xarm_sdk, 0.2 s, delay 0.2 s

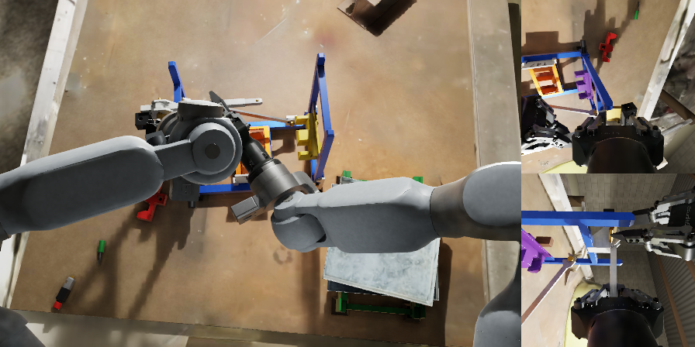R 587 184 304, 79 61 -3, 1 4 100, 12. L 515 263 312, 43 36 -83, -15 93 33, 30. Camera 156 56 1149, 32 3 -95, 8 -100 0
right.set_servo_cartesian([587.5, 184.4, 303.9, 91.8, 1.2, 127.6])
right.set_gripper_position(101)
left.set_servo_cartesian([515.4, 263.3, 311.7, 158.5, 26.9, 179.0])
left.set_gripper_position(247)

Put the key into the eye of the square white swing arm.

right.set_servo_cartesian([587.6, 184.1, 303.7, 91.9, 1.2, 127.6])
right.set_gripper_position(0)
left.set_servo_cartesian([516.7, 261.0, 313.8, 157.4, 26.8, 178.1])
left.set_gripper_position(0)
